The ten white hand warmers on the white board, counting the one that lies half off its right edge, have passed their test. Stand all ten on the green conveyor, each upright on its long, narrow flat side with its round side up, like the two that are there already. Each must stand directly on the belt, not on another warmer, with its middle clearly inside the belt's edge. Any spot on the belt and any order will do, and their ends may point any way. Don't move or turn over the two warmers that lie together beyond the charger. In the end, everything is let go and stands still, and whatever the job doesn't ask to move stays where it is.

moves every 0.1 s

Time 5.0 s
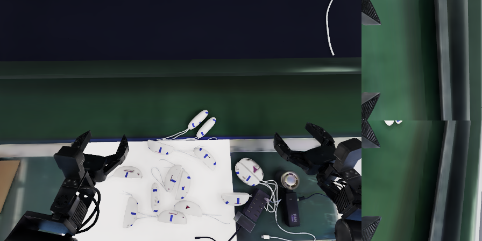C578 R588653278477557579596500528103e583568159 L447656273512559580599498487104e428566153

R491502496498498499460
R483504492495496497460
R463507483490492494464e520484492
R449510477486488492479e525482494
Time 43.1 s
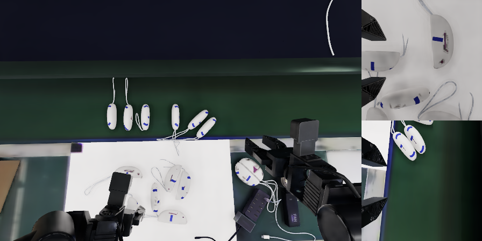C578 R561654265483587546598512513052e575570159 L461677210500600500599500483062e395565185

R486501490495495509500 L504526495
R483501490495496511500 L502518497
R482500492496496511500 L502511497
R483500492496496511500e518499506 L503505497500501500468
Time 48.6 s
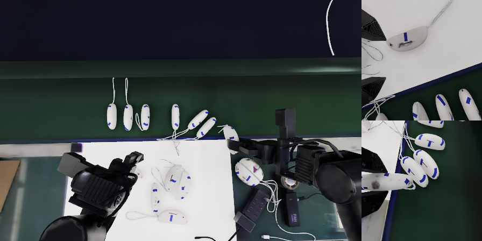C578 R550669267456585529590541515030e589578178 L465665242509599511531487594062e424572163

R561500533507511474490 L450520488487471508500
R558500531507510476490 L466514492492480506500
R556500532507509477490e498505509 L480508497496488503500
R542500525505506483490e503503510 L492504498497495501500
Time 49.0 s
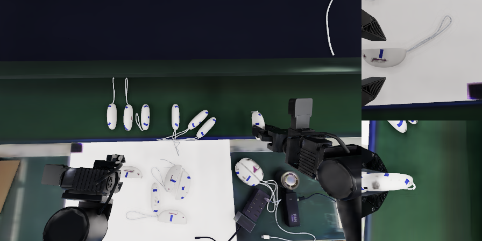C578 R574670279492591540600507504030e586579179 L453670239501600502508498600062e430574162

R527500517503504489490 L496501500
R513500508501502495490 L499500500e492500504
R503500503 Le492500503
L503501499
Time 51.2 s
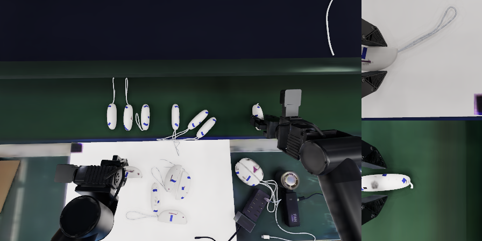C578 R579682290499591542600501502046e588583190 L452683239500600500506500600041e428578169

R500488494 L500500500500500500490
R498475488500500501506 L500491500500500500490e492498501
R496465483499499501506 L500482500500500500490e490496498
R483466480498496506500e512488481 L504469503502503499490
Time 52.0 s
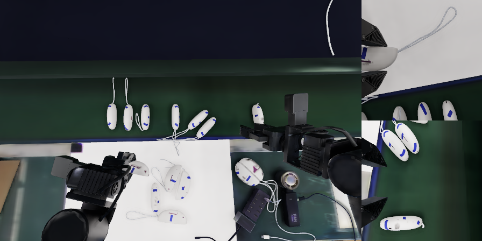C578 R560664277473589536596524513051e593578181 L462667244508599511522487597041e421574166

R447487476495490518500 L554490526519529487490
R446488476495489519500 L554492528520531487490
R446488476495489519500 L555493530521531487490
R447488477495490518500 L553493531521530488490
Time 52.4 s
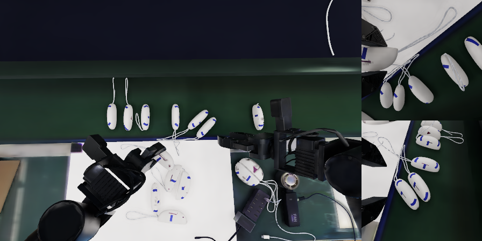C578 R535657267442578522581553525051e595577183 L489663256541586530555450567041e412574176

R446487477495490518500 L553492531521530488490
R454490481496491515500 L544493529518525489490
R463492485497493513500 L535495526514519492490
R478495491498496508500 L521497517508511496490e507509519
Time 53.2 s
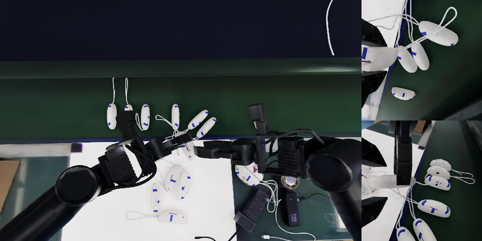C578 R516653259424564510563571530051e595578187 L508660266564571530564429531041e412580191

L498499505
L498499505
L498498505
L497499504
L498499503
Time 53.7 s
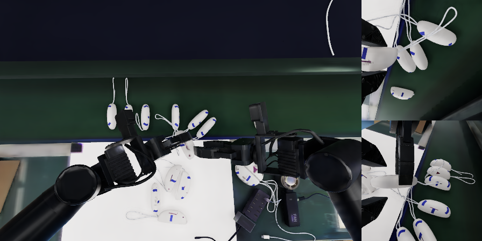C578 R516653259424564510563571530051e595578187 L508660267564570530563429531041e412580191

hold
hold
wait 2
R496503501
R492505503
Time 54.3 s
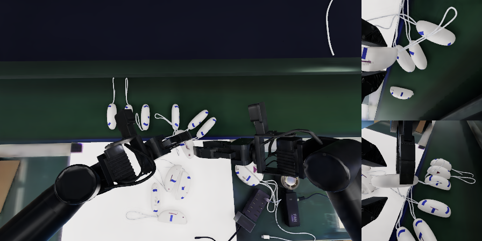C578 R516654259424564510563571530051e595578187 L508660267564570531563429531041e412580191

R484510505
R479514507
R479513504
R483510503
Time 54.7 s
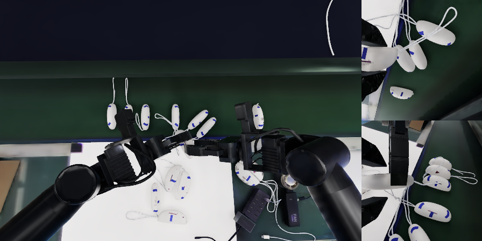C578 R509659261424564510563571530051e590582190 L508660267564570531563429530041e412580191

R491506502500501500468
R495502501500501500468
R499501501500500500475
R499500500500500500491
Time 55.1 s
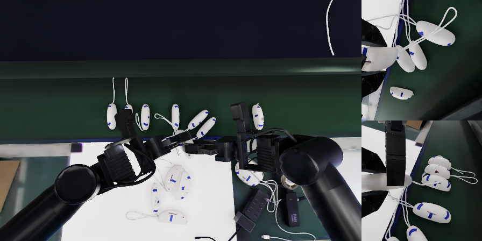C578 R507660261424564510564571530030e588582190 L508660267564571531564429531041e411580191

R499500500500500500491 L500500500500500500518
R500500500500500500491 L500499499500500500518
R503503501 L496495497500500500515
R505506502 L491491495500500500506
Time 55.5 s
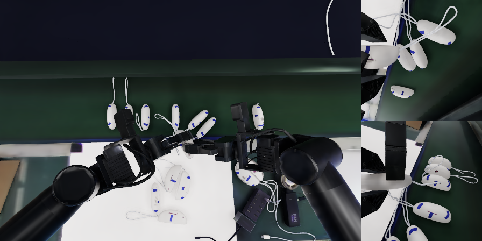C578 R507661262424564510564571530030e589582190 L507658266565570531563429530057e410578191

R516511507501502496490 L484488489501503501507
R524514512502503493490 L481485483503506502506
R538513518504509483490 L484493473507515505500
R549511522506514475490 L488502465510522507500
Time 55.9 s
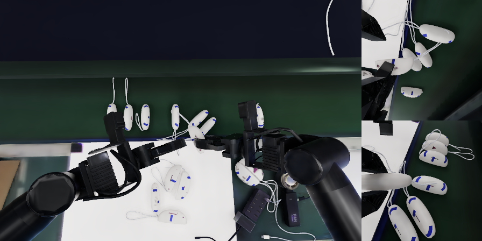C578 R520667267439577519578556526030e588582189 L501654260565571527570430515062e402572190

R551504523508516472490 L493508458512529508500
R554504523508517469490 L497510454514533509500
R548502522507516471490 L497511455515535509500
R544502520507515474490e482503495 L498510455516536509500
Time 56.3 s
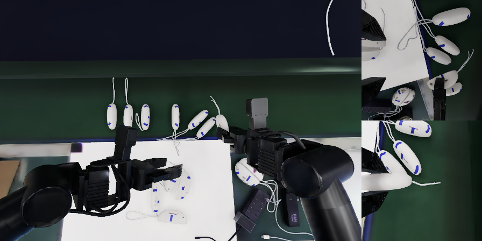C578 R541669276479591536598518512029e579583182 L499657245565574514575440473062e395568195

R529502514505510483490e495501500 L497510456516537510500
R514502506502505491490 L498509455516538510500
R506501503501502496490 L498508456516538509500
R501499503 L499508455516537509500
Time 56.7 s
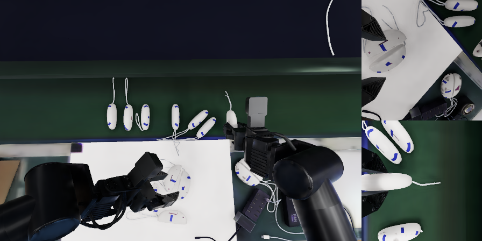C578 R549670280499591542600501502029e578583182 L496663227555583500549467420062e393566202

Re512499505 L499508455515536509500e503504509
Re515498505 L500507454514535508500
R503500501 L501507454513533507500
L500508453512531507500
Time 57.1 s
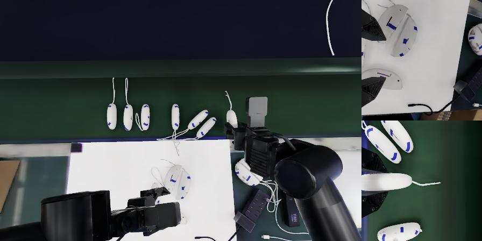C578 R549670280499591542600500502029e580583183 L494666214544590496513489401062e394568205

L501505462509524505500
L502503470506517503500
Re512498505 L501502484503509502500
Re510499505 L501500489500504501500
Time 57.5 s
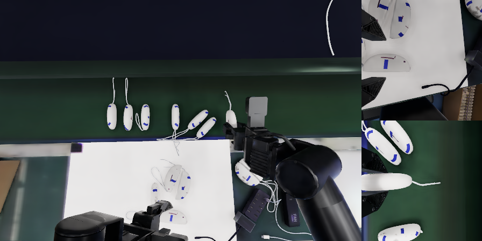C578 R549670280499591542600501502029e582583183 L494668204537593496489500401062e398571209

R502501500 L501500495
L501500494
L501500494
L500500494
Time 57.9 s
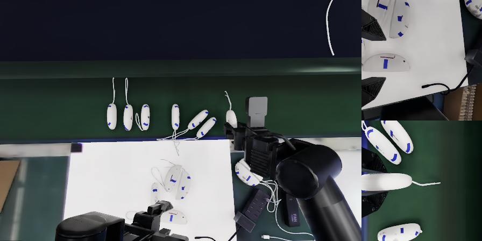C578 R549670280498591542600501502029e583582184 L494668203537593496488500401062e398571209

L500500496
hold
hold
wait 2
R500505505 L500504499
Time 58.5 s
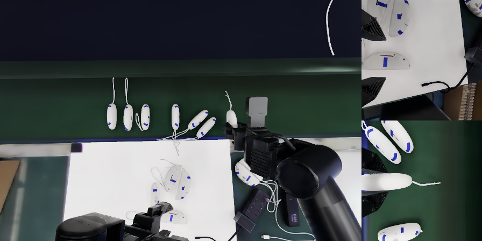C578 R549670280499591542600501502029e583583184 L494668202537593495488500401062e398572209

R500510509 L500507499
R499519517 L501517498
R498527522 L501525498
R498526520 L500528499
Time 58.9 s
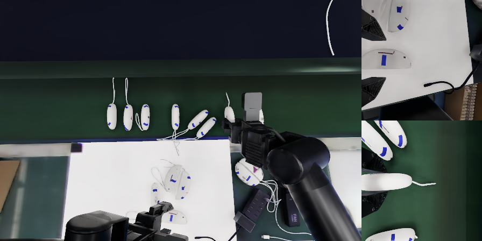C578 R549677286499591542600500502029e582585190 L494674201537593495487499401062e400573209

R498521515e502504522 L500526502
R498513508500500500518e506501515 L500518503
R501507503500499499518 L500511505
R500503500500500500515 L501505506501499500468
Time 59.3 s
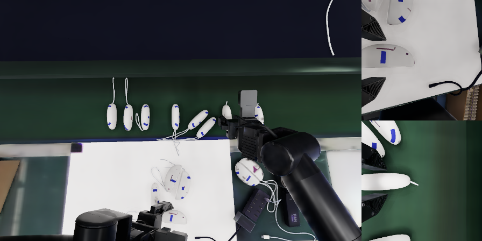C578 R549683289499591542600500502042e583586196 L494682200536593494486499401059e402575208

R499502499500500500506 L501502506501499499468
R499496497 L501500506501499499475
R499492495 L499501506500499500490
R500479490499499501506e513494491 L499492506500499500490
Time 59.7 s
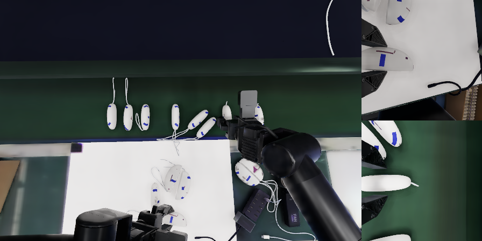C578 R548681288498591542600501502046e584585194 L494682200537593494487499401041e402575208

R502468485499499500506e517491485 L499483506501499500490
R501464479499493503505 L504468509503500499490
R495467471497487507500 L507460511505502498490
R497475466495480509500 L520465523513506494490
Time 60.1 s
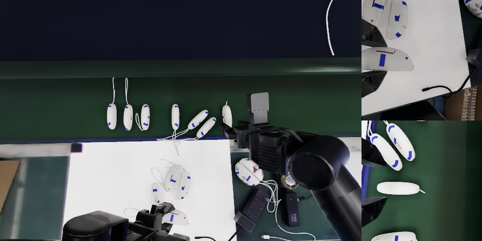C578 R546667279486591538598509516051e595579190 L496670206539592500485506401041e400573210

R495480464493476511500 L529475534521510491490
R498483463493474511500 L537484545528513489490
R496482464493473512500 L542489550531514488490
R495483462493473512500 L542492552532515488490e514509516
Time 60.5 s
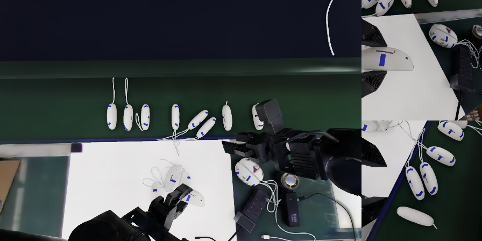C578 R543661265460590520585528544051e612568194 L509664222552582524475542413041e402574215

R495483464493473512500 L542492553533515488490e516509516
R495484465493474511500 L538494550531514489490
R496485467494476511500 L537495548529513490490
R497489476496483508500 L528496537521510492490
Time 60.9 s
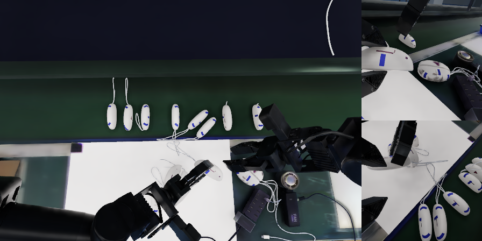C578 R539653250441580492555547569051e624557204 L527660245572553544471581450041e410578223

R499494484497489504500 L519498523514507495490
R499497492498495502500 L509499510507503498490
L504500501
L501499497
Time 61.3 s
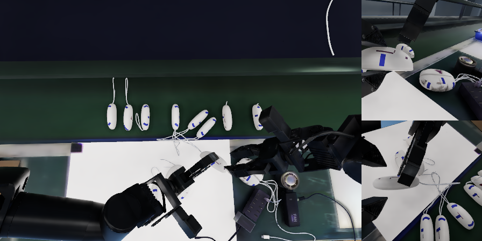C578 R539652247440579486549550571051e625555206 L530659250576547546472587459041e413579226

L501500497
L501500497
L500500497
L500500498
hold
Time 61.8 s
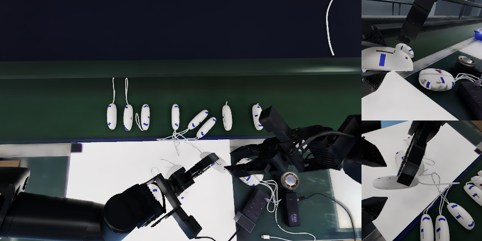C578 R539652247440578486549550571051e625555205 L530659250576547546472587459041e413579226

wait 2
R496504500501500501500
R493508501502500503500
R486515499503500504500
R482522498503500504500
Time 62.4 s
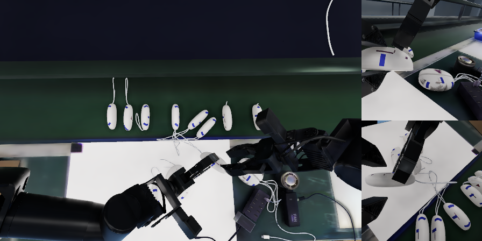C578 R537655248437577489548549573051e623557205 L530659250576547546472587459041e413579226

R481519495
R485515497
R491507501500500500468
R495503501500500500468
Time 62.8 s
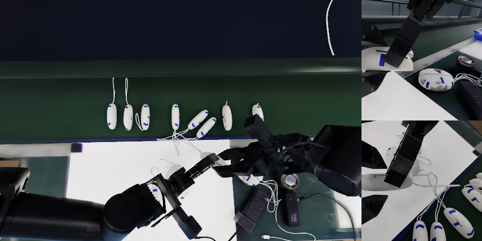C578 R531661246436576489546550573037e619563204 L530659250576547546472587459041e413579226

R499501502501500500475
R499501501501500500490
R500501501501500500490 L500499500500500500518
R500501501500500500490 L500499500500500500518
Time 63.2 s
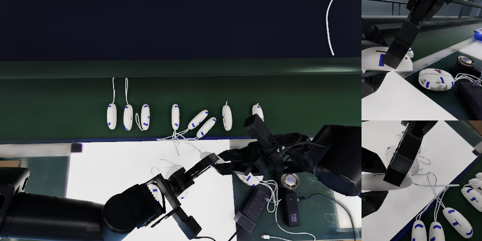C578 R531662247436576489546550574030e619563204 L530659250576546546472587459047e413579226

R502503504 L495497496500500500515
R503504507 L489495494500500500506
R512507515501503498490 L480493489497497500500
R520509520502506497490 L474491487495494500500
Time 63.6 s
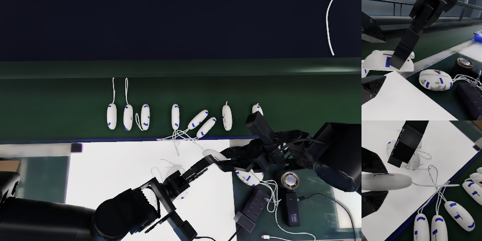C578 R534664250436577491549549572030e619563204 L526656247575547547474586456057e409577223

R537508527504514493490 L473497486489486498500
R551508529504520489490 L474504488484479496500
R561506528505524487490 L478507493480473495500
R563505528505527486490 L478508495478470495500
